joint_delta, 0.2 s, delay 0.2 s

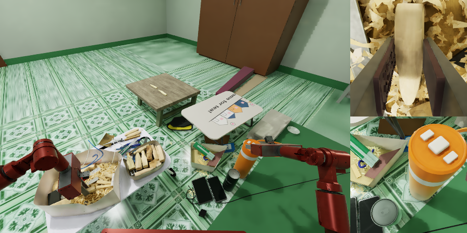R joints 120 -76 -83 -95 16 81 -7, 593 -404 151, 71 1 -71, 2 -100 1, 94. L joints -109 -54 134 -112 -43 95 13, 412 396 51, -1 -9 -100, -88 -47 5, 20. Torso joints 200. Base. Camera 106 -1 737, 77 1 -64, 1 -100 1

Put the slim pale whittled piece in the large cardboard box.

L505500500506506492502485 B500500500
